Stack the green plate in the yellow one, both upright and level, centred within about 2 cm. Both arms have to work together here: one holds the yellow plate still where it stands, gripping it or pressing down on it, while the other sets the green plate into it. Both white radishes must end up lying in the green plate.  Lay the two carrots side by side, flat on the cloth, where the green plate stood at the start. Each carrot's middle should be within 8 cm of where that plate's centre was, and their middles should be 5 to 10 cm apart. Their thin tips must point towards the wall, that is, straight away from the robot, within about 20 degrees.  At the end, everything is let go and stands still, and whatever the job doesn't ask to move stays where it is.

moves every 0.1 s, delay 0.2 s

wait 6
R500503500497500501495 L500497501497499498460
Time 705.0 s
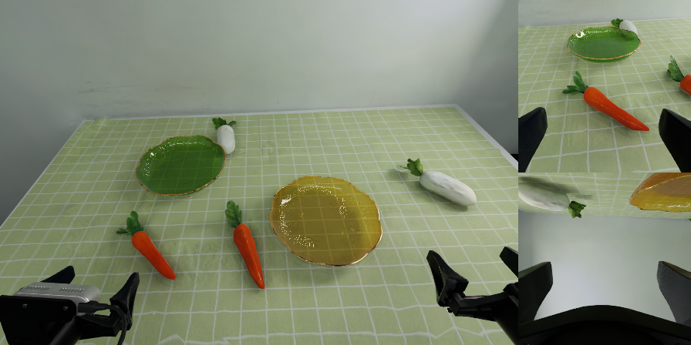C545 R577597300500526597400504499102 L434602297509537592599503489102

R500507500494501502495 L500494502495498497460
R499515500486502505495 L500485506488495492460
R499520500479502507495 L500476509484493488465
R497522499475503509495 L501472518480490484478
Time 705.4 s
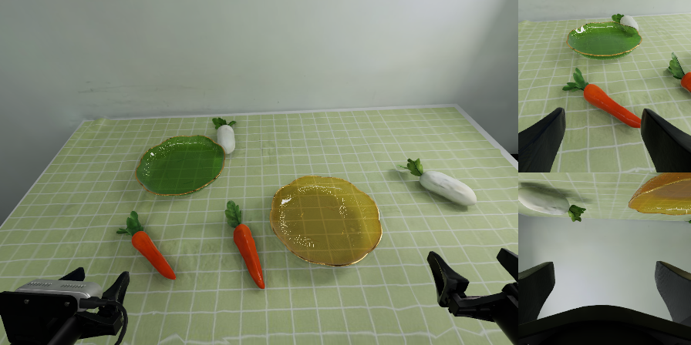C545 R577599299500529596400502499097 L434602297508542590599502490062

R495523499473502511495 L502472524477489482492
R492522499472502514495 L501477532476488480500
R490520500472502516495 L501481538477489479500
R488517501474502518495 L500487545478489479500
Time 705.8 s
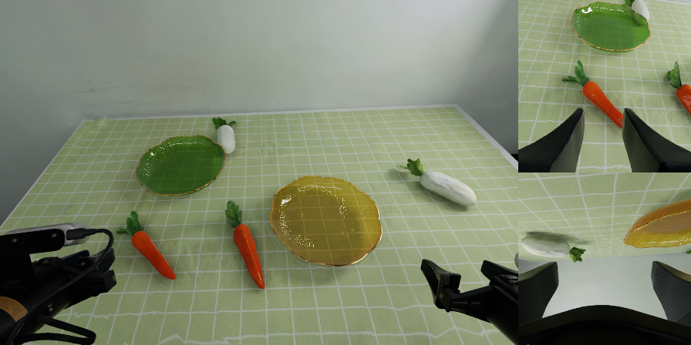C545 R576607299498555583400492502089 L434593303507561579599486503033

R486515503476500520495 L499492550478489479500
R483511507478500522495 L495500556479488478500
R482508510480500524495 L492506559479488477500
R484504514483501525495 L488515560480488476500
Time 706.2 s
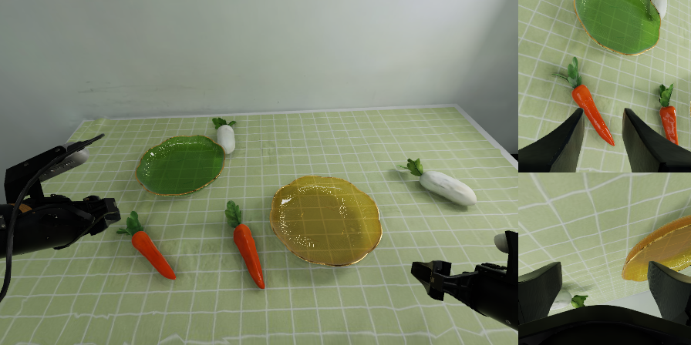C545 R572613299486577563404473511082 L433590318513578561592468521033

R485502517484501527495 L485521560481487476500
R487499523487502528495 L482528559483487476500
R490497527490503530495 L480533557484487476500
R494496530493505529495 L480536550486488477500
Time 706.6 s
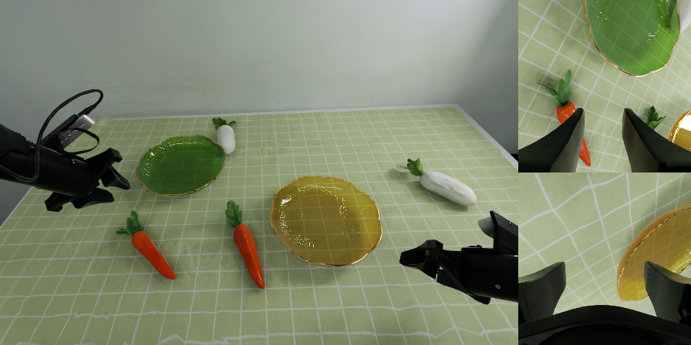C545 R568615303465581547416451523075 L428597338527586543577454544033

R497496531496505528495 L481536544487489479500
R499496526498504521495 L486528531490492483500
R500495520500503516495 L491519522494494487500
R500496511501501509495 L497507512497497492500
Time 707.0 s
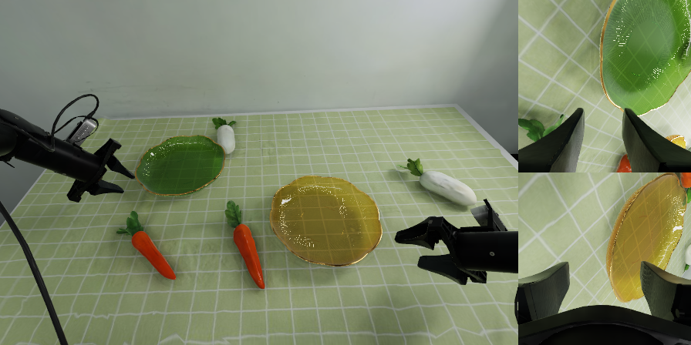C545 R566616312444572542437431534067 L420611354541585533559448562033

R499496506501500505495 L500500506499499496500
R499497503501499503495 L501496503
R499497502501499502495 L502496502
R499497502501499502495 L501497502
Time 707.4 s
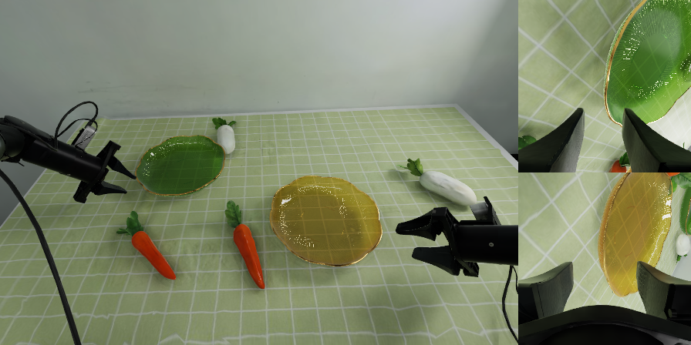C545 R567615316439567543444425536060 L418615358545583531553447566033

R499497502501499502495 L501497502
R498497502501499502495 L501497502
R498497502501499502495 L501497502
R498497502501499502495 L501497502
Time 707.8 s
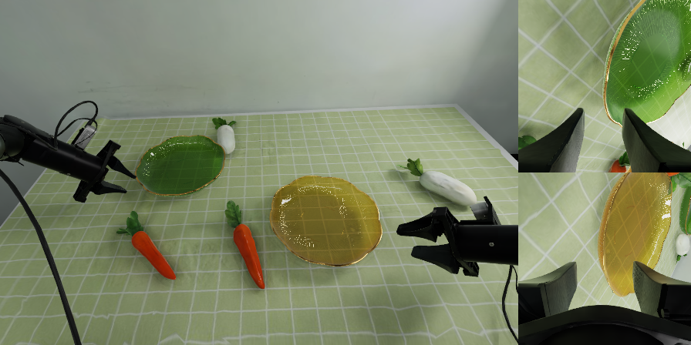C545 R567615316439567543444425537053 L418615358546583531553446566033

R499497502501499502495 L502497502
R499497501501499502495 L501498501
R499498501501499502495 L501498501
R499498501501499501495
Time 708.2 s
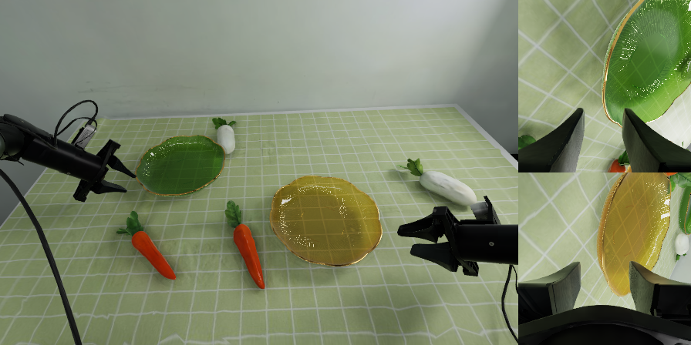C545 R567615316439566543445425536045 L418615358546583531553446566033

R499499501501499501495
R499499501501499501495
R499499501501499501495
R499499500500499501495
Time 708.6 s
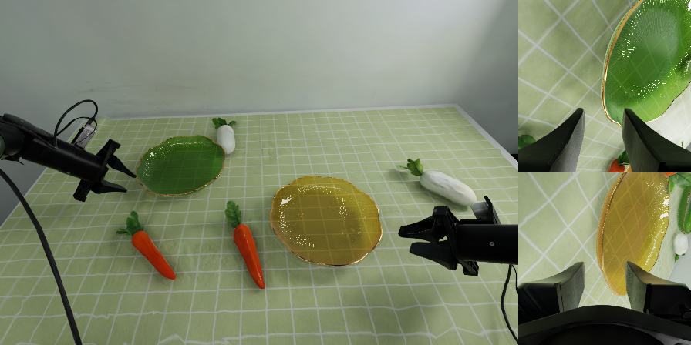C545 R567615316438566543445425536038 L418614358546583531552446566033

R499499500500499501495
R499499500500499501495
R499499500500499501495
hold
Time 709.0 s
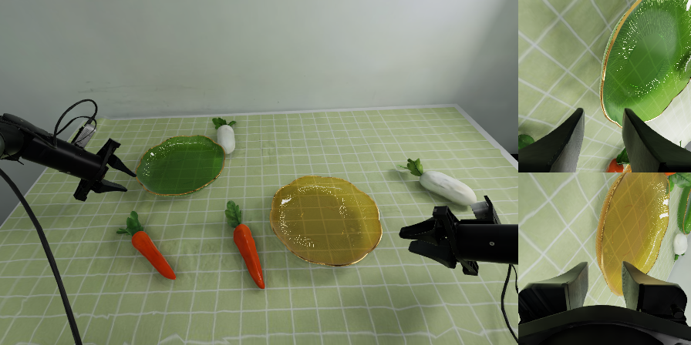C545 R567615316438566544445425536031 L418614359547583531552446566033

hold
hold
hold
hold
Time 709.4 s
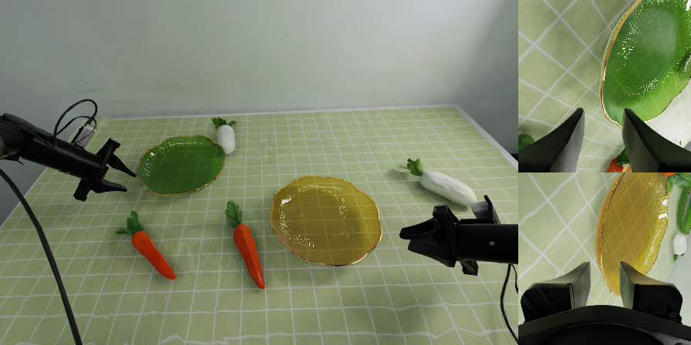C545 R566615316438565543445424536027 L418614359547583531552446566033

hold
hold
R498503502 L501504501
R496505504 L503507502
R491512507 L506515506
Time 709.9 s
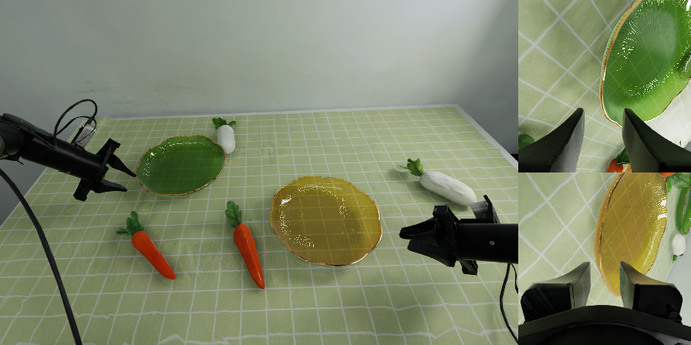C545 R566615316437565543446424536027 L418614359547583531552446566033

R488516511 L508520509
R491514509 L508517507
R491514506 L508517506
R491514504 L508516505
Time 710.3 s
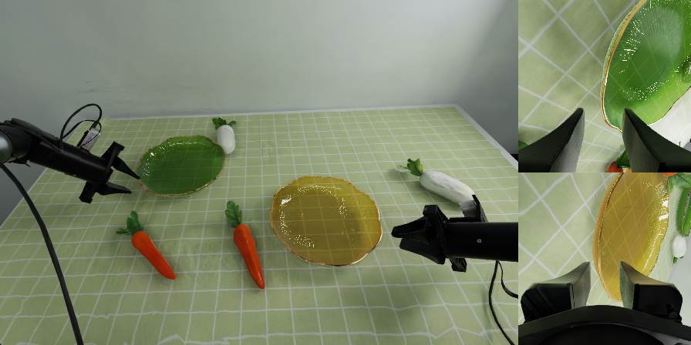C545 R564617319437565543445424535027 L420618360548582531551446567033

R491514503 L507517505
R492511502 L506514503501500501500
R493510501 L506512502
R494510500 L506511502
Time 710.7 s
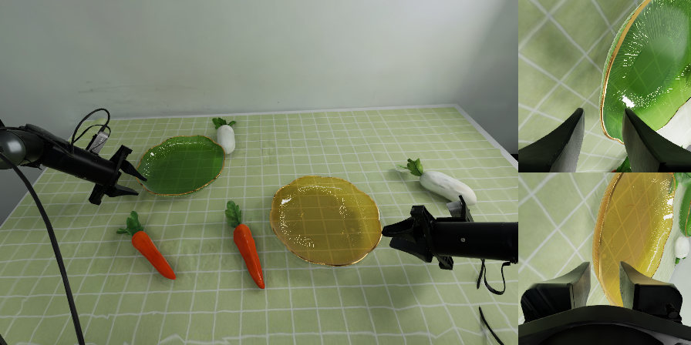C545 R561621321437564543446424534027 L421622362548582531551445567033

R494510500 L506511502
R494509500 L505511502
R495508499 L505510501
R495508499 L505510501
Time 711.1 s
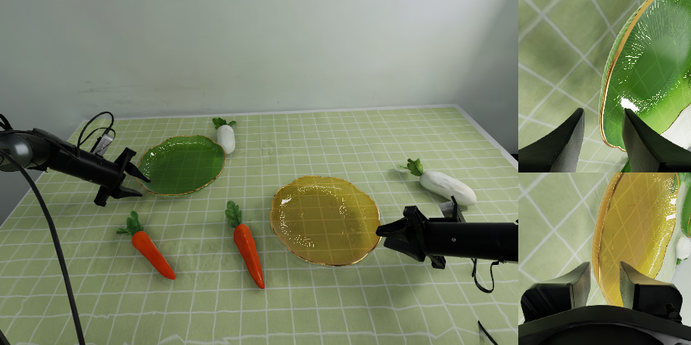C545 R559623323437564543446423534027 L423624363548582532550445567033

R496507498 L504508500
R498506497 L503506500
R499504496 L502505499
R499504496 L502504499
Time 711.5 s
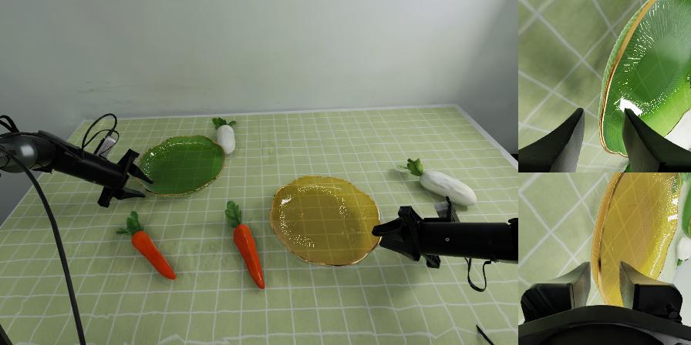C545 R558624324437564543446423534027 L423626363548582532550445567033

R499504496 L502504499
R499504496 L502504499
R499504496 L502504499
R499504496 L502504499
R499503497 L502503499
R499502498 L501502499
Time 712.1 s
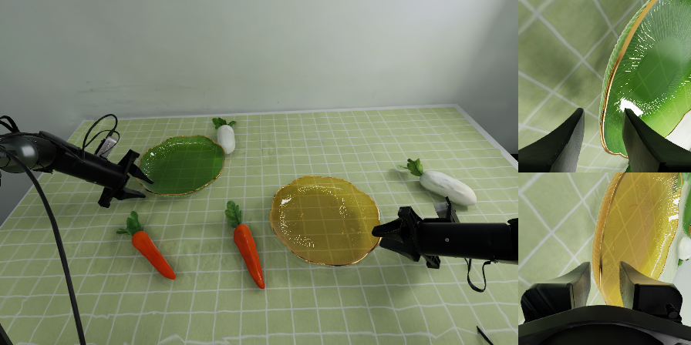C545 R558624323437565543446424535027 L424626363548582532550445567033

hold
hold
hold
hold
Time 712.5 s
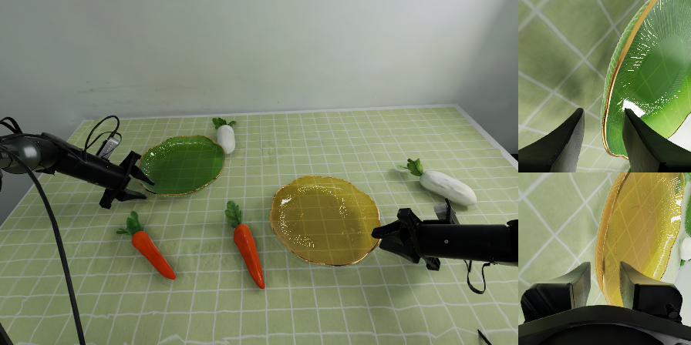C545 R558625323438565543445424535027 L424627363547582532551445566033

hold
R500500500500500500495 L500499500500500500467
R500500500500500501495 L500500500500500500467
R500500500501500500495 L500500500500500500483
R500499500500500500495
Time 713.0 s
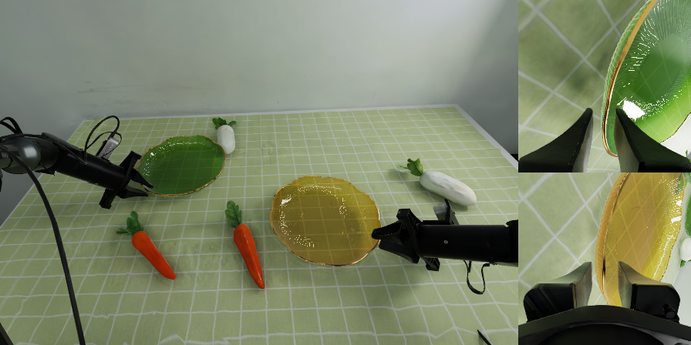C545 R558625323437565543445424535024 L424627363547582532551445566011

R500499500500500501495
R500499500500500501495
R500499500500500500495
R500499500500500500495
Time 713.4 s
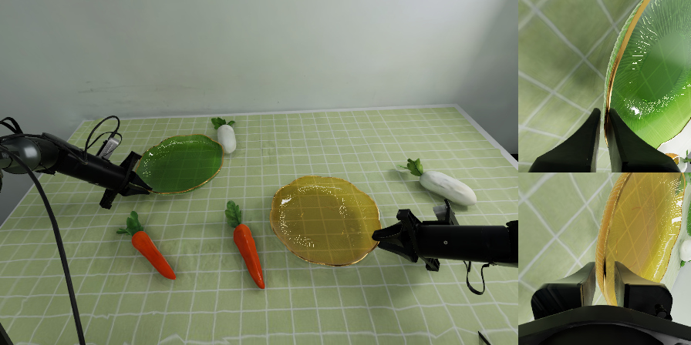C545 R558625323437565543445424535016 L424627363547582532551445566005

R500499500500500501495
R500499500500500501495
R500499500500500501495
R500499500500500500495
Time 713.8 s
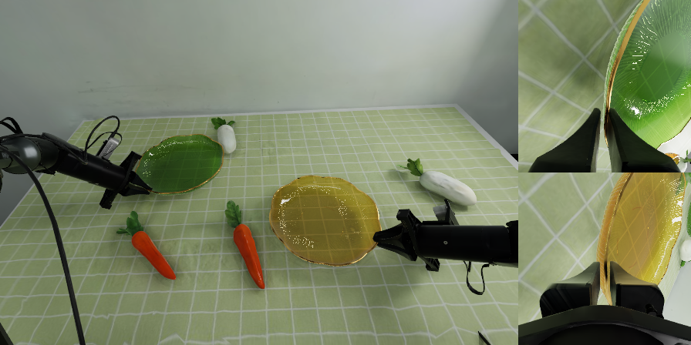C545 R558625323438565543445424535008 L424627363547582532551445566005

R500499500500500501495
R500499500500500501495
R500498500500500501508 L500494500
L500489500
L500476500
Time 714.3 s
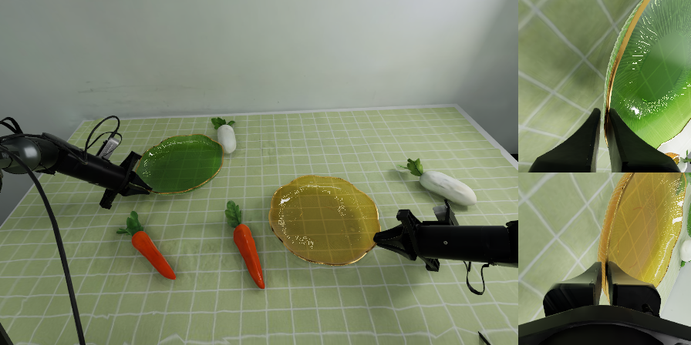C545 R558625323437565543445424535006 L424627363547582532551445566005

L500464501
L504453499
L509449498502504500496
L520457492502507500496
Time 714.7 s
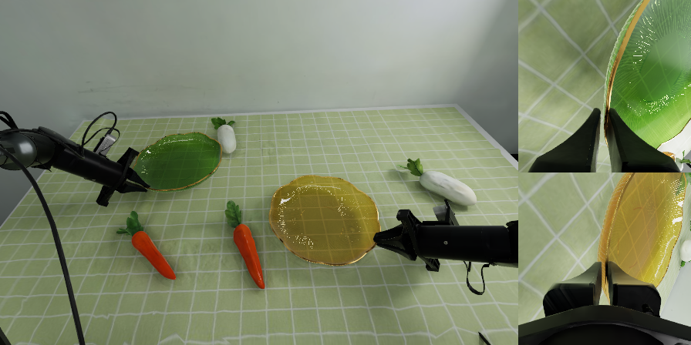C545 R558625323437565543445424535006 L424623363546583531550447568005

L532467486502510500496
L531478487501509500496
L534486484501510499496
L536491481500511499496
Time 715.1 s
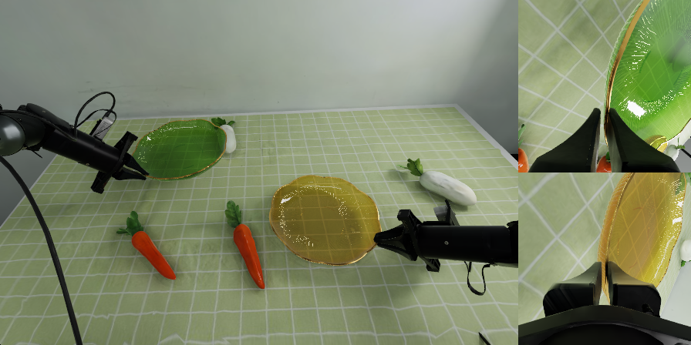C545 R558625322437565543446424536006 L429611361548583530554446564005

L540492479501512500496
L531491485501510500496
L531491486502510500496
L534491485502510500496
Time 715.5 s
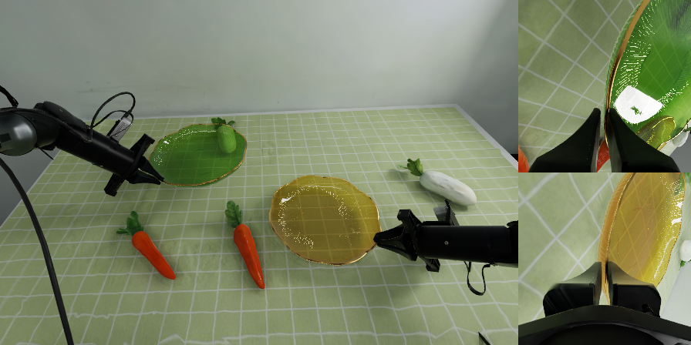C545 R558625322437565543446424536006 L440610355551583523560447559005

L539491481502511499496
L530492487502509499496
L531493488503509499496
L534493487503509499496
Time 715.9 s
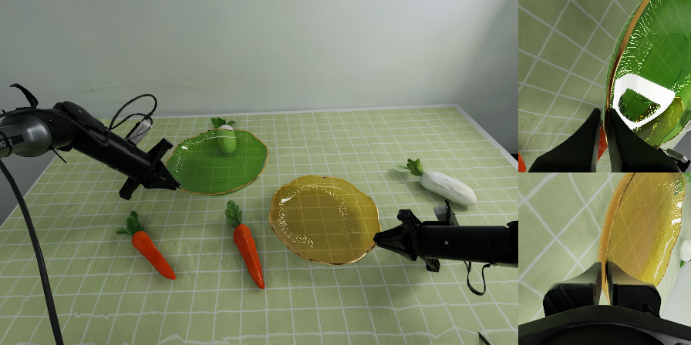C545 R558625322437565543446424536006 L451609349553583517566447553005

L541492484503511499496
L531492489503508499496
L531493489503508499496
L534494489503508499496
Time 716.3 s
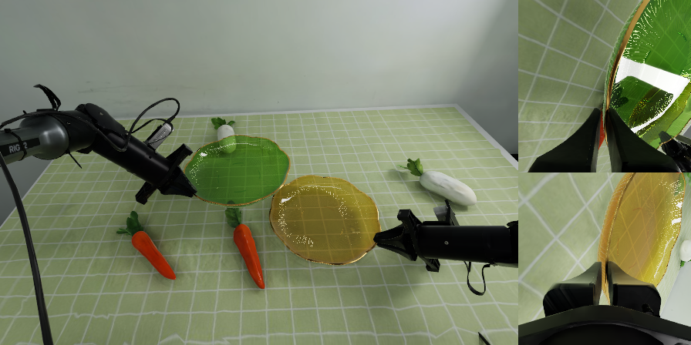C545 R558625322437565543446424536006 L462609344554583511571447546005

L540494487503509499496
L531493490502507499496
L531494489502506499496
L532495488502506498496
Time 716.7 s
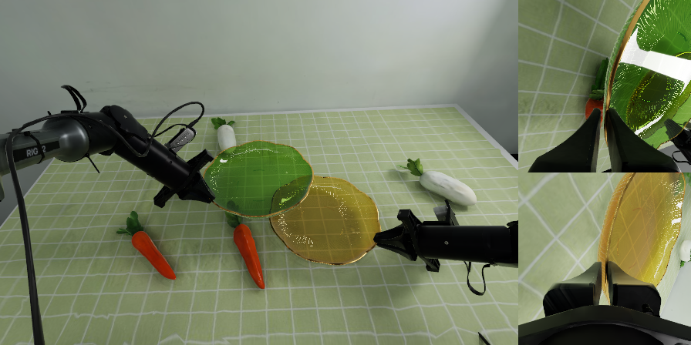C545 R558625322437565543446424536006 L472609340555583506576447538005

L534496488502506498496
L527496491502505498496
L522496493502503499496
L519498494
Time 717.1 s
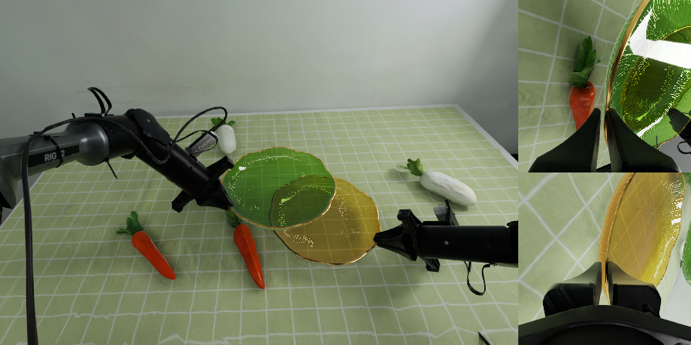C545 R558625322437565543446424536006 L482610336556583502578447533005

L518499495501501499496
L516498495
L513498497
L511498498501501498496
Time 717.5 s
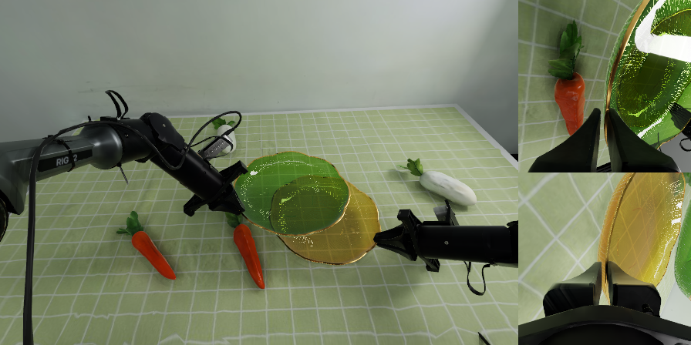C545 R558625322437565543446424536006 L487610333555583501579447530005

L511498498
L511499498
L511500497
L509500498
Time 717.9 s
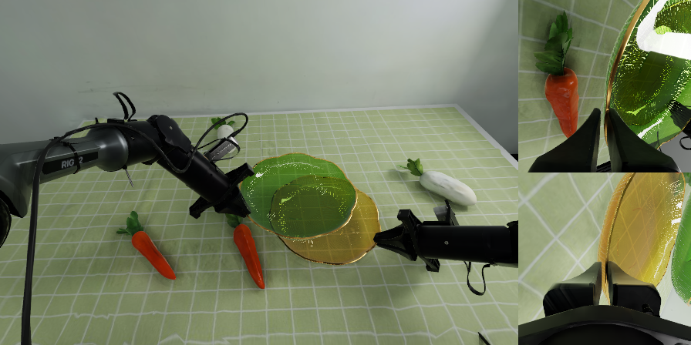C545 R558625322437565543446424536006 L490611332556583501579447530005

L506499499
L504497501
L504497501
L504497501
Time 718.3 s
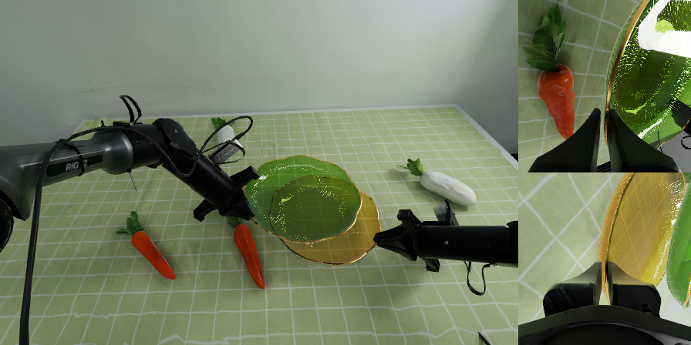C545 R558625322437565543446424536006 L492611331556583501579447529005

L504497501
L503497502
L503497501
L503497501
L502497501
L502497501
L502497501
L502497501
L502497501
L502498501
L501498501
L501498501
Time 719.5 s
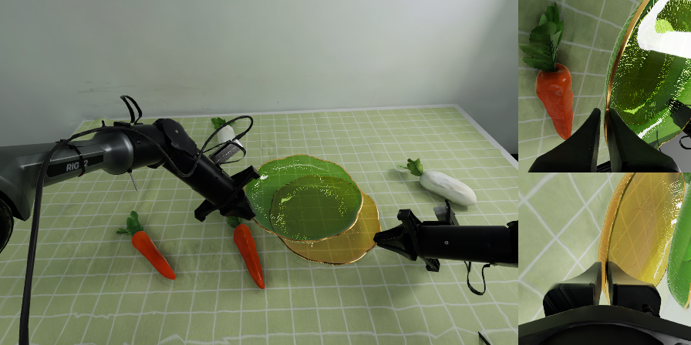C545 R558625322437565543446424536006 L493611331556583501579446530005

L501498501
hold
L500498501
L500498501
hold
L500498501
L500498501
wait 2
L505501500501501500496
R500501500 L509503500
L518507498503502501496
L525512497503502502496
R500502500 L526516497
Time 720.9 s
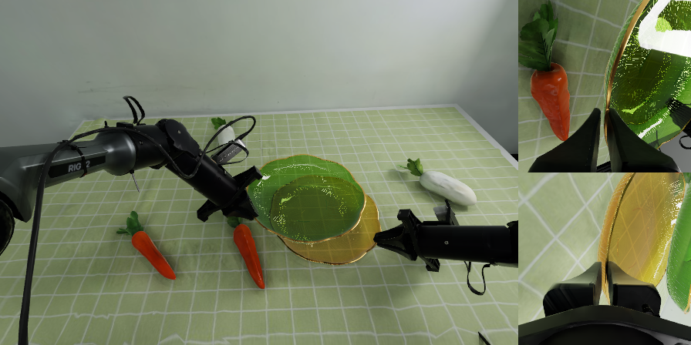C545 R558625322437565543446424536006 L494611331556583501579446528005

L523517498
L515512500
L511512502
L508512502
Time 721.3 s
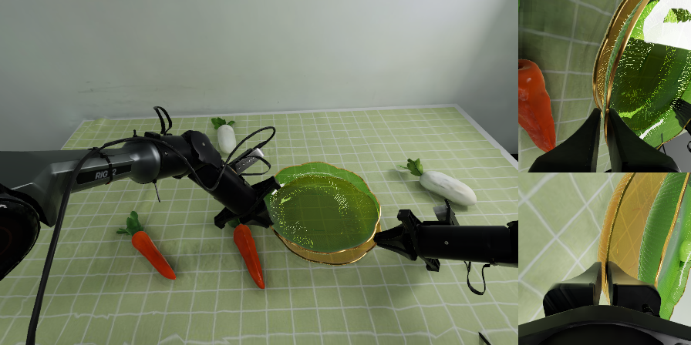C545 R558625322437565543445424535006 L502616329555584501581447525005

L506510502
L504511501
L502512500
L501512500
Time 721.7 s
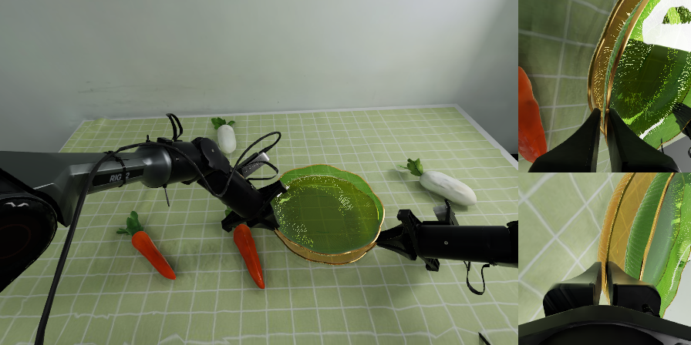C545 R558625323437564543446424535006 L505619329555583503580446526005

L500513499
L499513498
L499512498
L499511498
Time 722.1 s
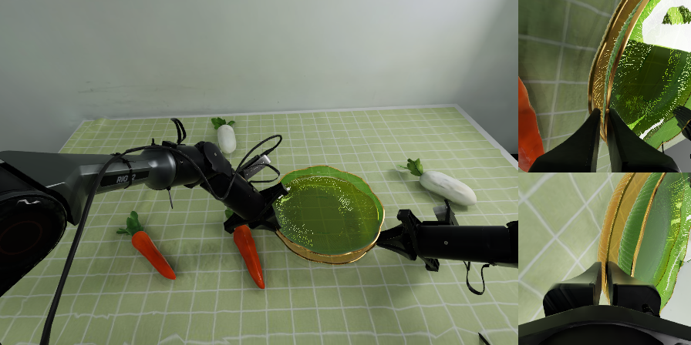C545 R558625323437564543446424535006 L505621330556583503580446526005

L499510498
L499508498
L499507497
L498506497
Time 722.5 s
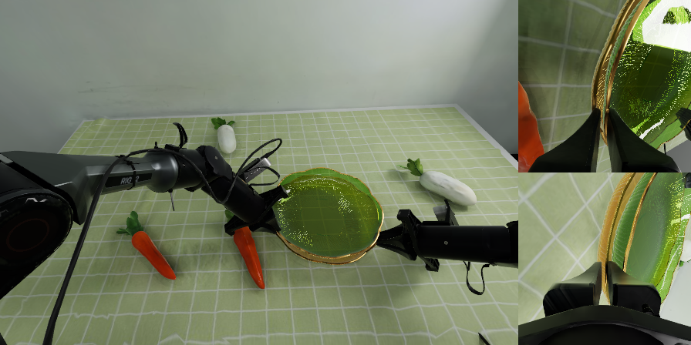C545 R558625323437564543446424535006 L506623330556583503580445525005

L498506497
L498506498
L498506498
L498506498
L498506498
L498506498
L498506498
L498505498
L498505498
L499505498
L499505498
L498505498
L498505498
L499505498
L499505498
L498505498
L498505498
L498505498
L498505498
L498505498
L499504498
L499504498
L498503498499500501514
L498503498499500501509
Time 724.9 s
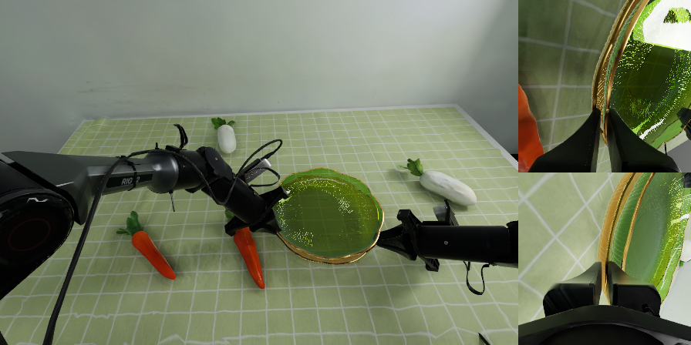C545 R558625323437564543446424535006 L506623330556583503580445525005

L496499498499500501505
R501501500 L493498496
L488489496
R500501500 L483480496
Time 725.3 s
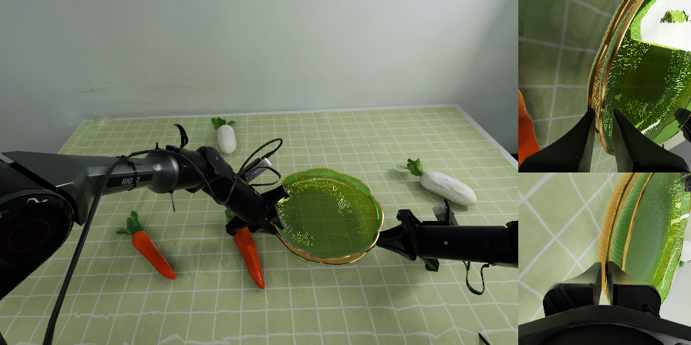C545 R558625323437564543446424535006 L506623330556582504579445526014

L478474504502501503500
L476471512505501505500
L475476530510501509500
L475480546515501512500
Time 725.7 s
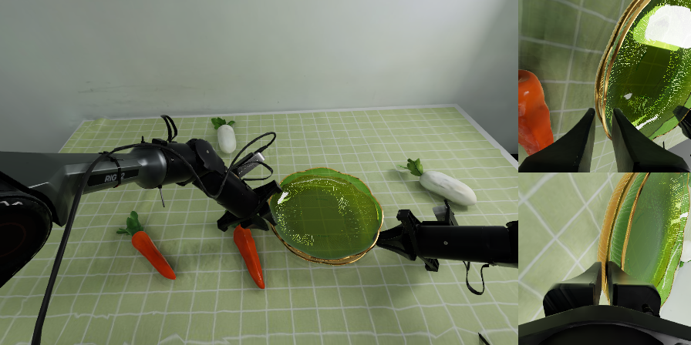C545 R558625323437564543446424535006 L501619331554584505581447525014

L474485559518500515500
L473492565519499517500
L472495568520498518500
L472495571521497518500
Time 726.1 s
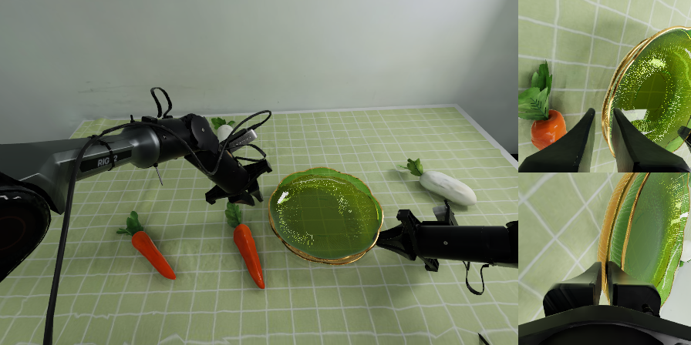C545 R558625323437564543446423535006 L494613345543589517587454517014

L472493573522497517500
L472491574522497517500
L472490574522497516500
L472489573522497516500
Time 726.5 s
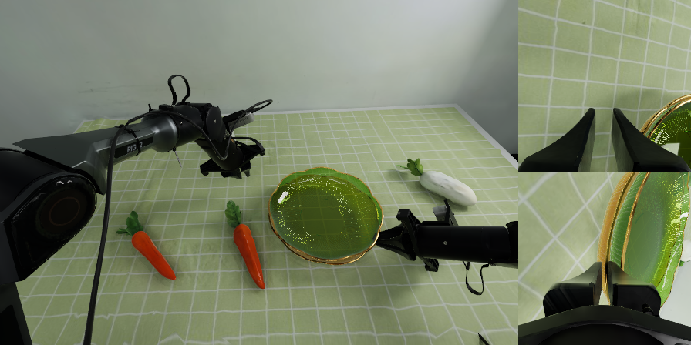C545 R558625323437564543446423535006 L486615366525590536595470510014

L471488573523497516500
L472488573523497516500
L473487569523497514500
L475486565522497513500
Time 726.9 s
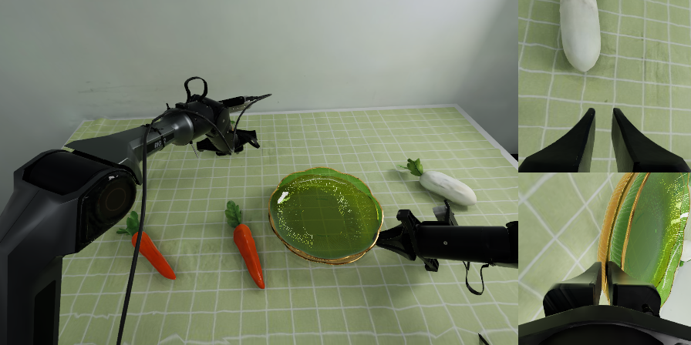C545 R558625323437564543446423535006 L478615389508582556599486507014

L480485550518498510500
L484485538514498507500
L490485522509499504500
L495485513506499501500
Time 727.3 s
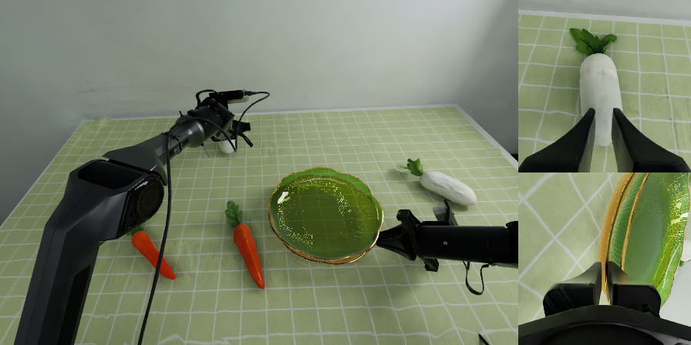C545 R558625323437564543446423535006 L472616408496570571600499507014

L497485507505499500500
L497486505504499500500
L497486505504500500500
L497487504504500500500
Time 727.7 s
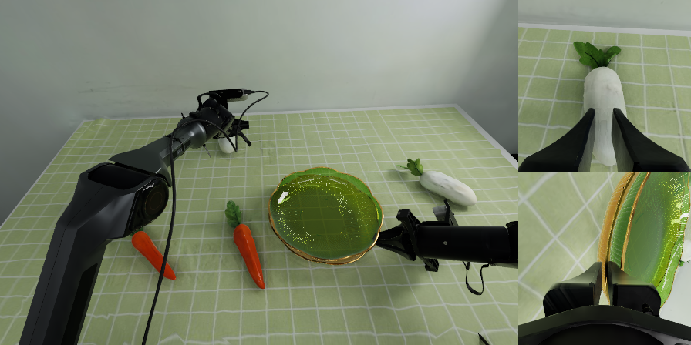C545 R558625323437564543446423535006 L471615411494568573600500507014

L497487504503500500500
L497488504
L496487504
L496487504503499500500
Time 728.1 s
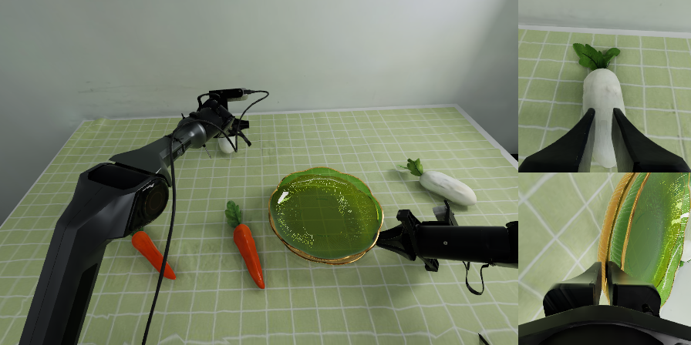C545 R558626323437564543446424535006 L471615411495567574600500507014

L496488503
L496488503
L496488503
L496488503
